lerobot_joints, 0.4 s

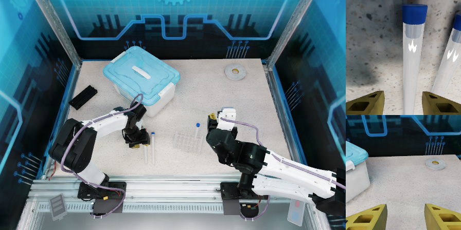R joints 65 46 41 -28 62 30, 223 -171 269, 97 -1 -25, 0 -100 1, 34. L joints -28 93 50 -47 15 -35, 202 147 29, -12 -23 -97, 13 -97 22, 34. Camera -169 0 953, 50 0 -87, 0 -100 0
{"right_j1.pos": 65.5, "right_j2.pos": 46.2, "right_j3.pos": 41.5, "right_j4.pos": -28.4, "right_j5.pos": 62.3, "right_j6.pos": 29.7, "right_grip.pos": 36, "left_j1.pos": -28.2, "left_j2.pos": 92.6, "left_j3.pos": 49.6, "left_j4.pos": -46.9, "left_j5.pos": 15.4, "left_j6.pos": -34.5, "left_grip.pos": 37}

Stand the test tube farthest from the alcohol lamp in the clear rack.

{"right_j1.pos": 65.5, "right_j2.pos": 46.2, "right_j3.pos": 41.5, "right_j4.pos": -28.4, "right_j5.pos": 62.3, "right_j6.pos": 29.7, "right_grip.pos": 37, "left_j1.pos": -29.0, "left_j2.pos": 94.1, "left_j3.pos": 48.3, "left_j4.pos": -41.6, "left_j5.pos": 15.3, "left_j6.pos": -35.9, "left_grip.pos": 36}
